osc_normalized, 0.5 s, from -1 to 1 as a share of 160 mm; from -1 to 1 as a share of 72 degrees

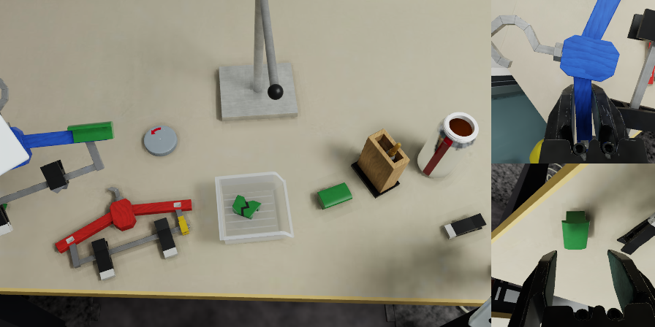R 251 -349 54, 25 -21 -95, 64 77 0, 45. L 309 271 214, 70 -13 -71, -64 -55 -53, 14. Camera 68 -2 670, 46 0 -89, 0 -100 0

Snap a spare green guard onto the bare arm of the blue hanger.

[-0.003, 0.005, -0.002, 0.000, 0.000, 0.000, -0.13, 0.000, 0.000, 0.000, 0.000, 0.000, 0.000, 1.00]
